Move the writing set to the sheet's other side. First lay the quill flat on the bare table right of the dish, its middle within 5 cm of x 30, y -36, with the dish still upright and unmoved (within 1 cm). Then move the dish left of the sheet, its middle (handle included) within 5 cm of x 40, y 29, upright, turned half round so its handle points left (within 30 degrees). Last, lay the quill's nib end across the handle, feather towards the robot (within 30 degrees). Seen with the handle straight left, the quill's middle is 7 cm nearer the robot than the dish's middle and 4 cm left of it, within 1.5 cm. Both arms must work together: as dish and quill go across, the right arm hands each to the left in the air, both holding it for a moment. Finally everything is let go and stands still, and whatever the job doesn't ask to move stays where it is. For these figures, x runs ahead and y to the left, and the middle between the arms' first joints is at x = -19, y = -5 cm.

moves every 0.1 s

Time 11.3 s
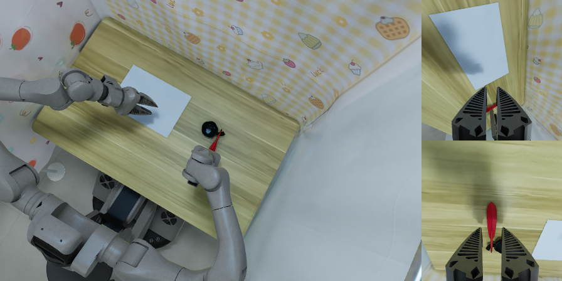C581 R500820286510597523410499543055e515737190 L446798327550587501567461563028e320718313

R502517503e498492501
R504510506
R504510505
R503513503
R502509502
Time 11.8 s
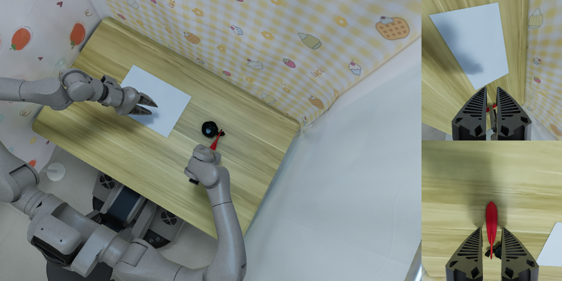C581 R501825288511597523410500543055e515735192 L446798327550587501567461563028e320718313

R501506501
R501506501e498494499
R501505501501501499460e498494499
R503499502501501498460
R501498502501500499465
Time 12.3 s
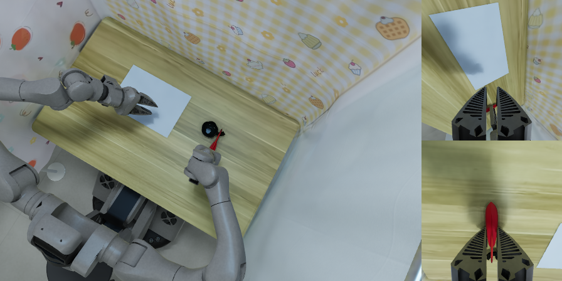C581 R502827288511597524410500543028e515734192 L446798327550587501567461563028e320718313

R501499501500500500474
R500500500500500500474
R500500500500500500474
R500494500
R500488500
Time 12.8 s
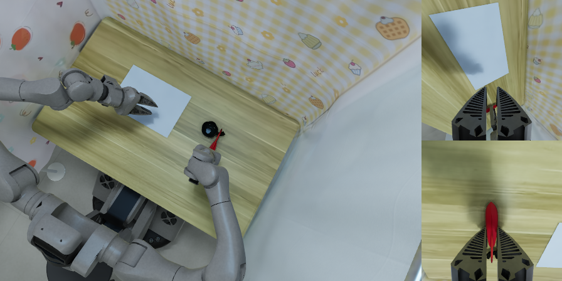C581 R501826288511597523410500544028e515733192 L446798327550587501567461563028e320718313

R501485501
R501483501
R501483501
R501484501
R501490501
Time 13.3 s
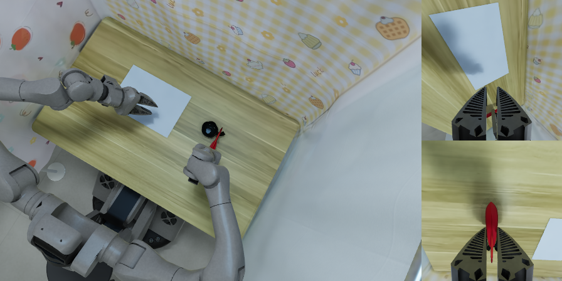C581 R502819288511597523410500544028e514731191 L446798327550587501567461563028e320718313

R501496501
R501498501
hold
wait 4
R503500500500508500490
R506500501500516500490
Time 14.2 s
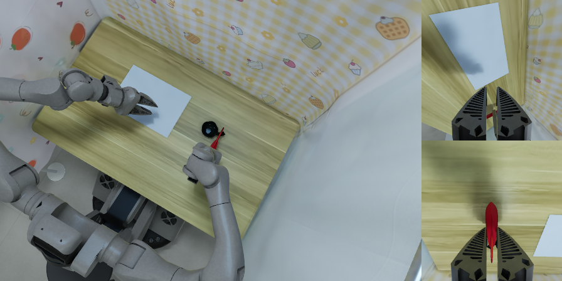C581 R502818288513597523413500550028e513729192 L446798327550587501567461563028e320718313

R507500501500520500490
R507499501499520500490
R508500501499520500490e492478507
R509501501500520500490e491475508
R511497503500520499490
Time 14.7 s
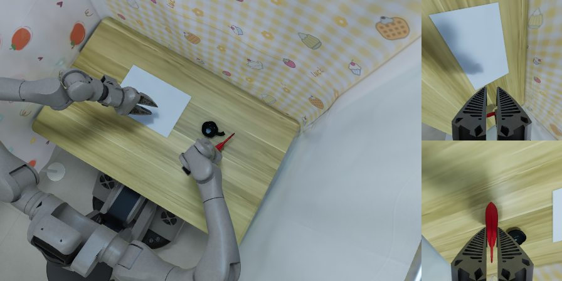C581 R506818288518597516437499577028e511722195 L446798327550587501567461563028e320718313

R509497502500520499490
R509500501500520500490
R508501501500520500490e490481514
R508502501499521500490e488478516
R512498502499520499490
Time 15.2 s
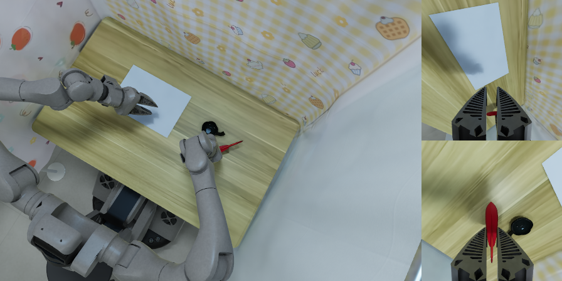C581 R509818289522597508468500595028e507714201 L446798327550587501567461563028e320718313

R511499502500520499490
R509501501500520500490
R509502500500521500490e490488517
R509502500499521500490e489487518
R511500501499520499490
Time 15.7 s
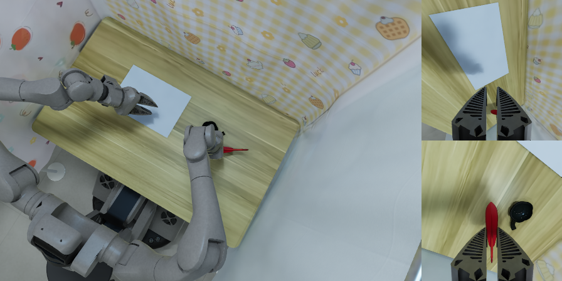C581 R512817289522598500504499600028e503710209 L446798327550587501567461563028e320718313

R510500501500520500490
R509502500500520500490
R509502500500520500490e493496516
R508502499500520500490e492496517
R511500500500520500490
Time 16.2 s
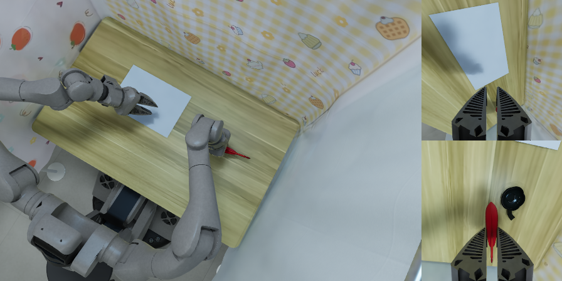C581 R515817290520598494535499594028e500708215 L446798327550587501567461563028e320718313

R510501500500520500490
R509502500499521500490
R508502500499521500490
R508502500500520500490
R508502499500520500490
